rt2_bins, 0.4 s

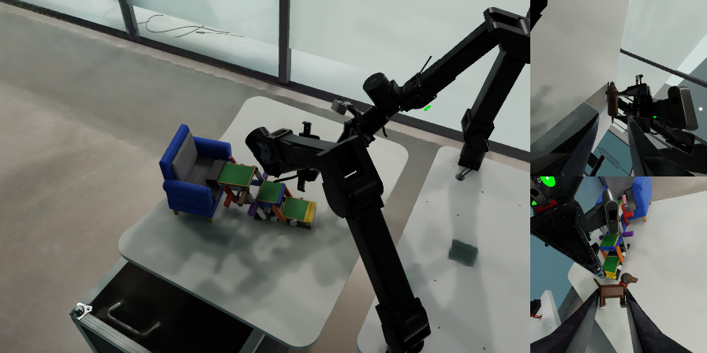R 312 -99 145, 48 69 -55, 47 -73 -50, 39. L 333 -59 157, -36 -83 -42, 17 -50 85, 40. Camera 58 757 1024, 32 -58 -75, -88 -48 0

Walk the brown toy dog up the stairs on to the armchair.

0 128 128 128 128 128 128 255 123 116 120 140 126 136 148
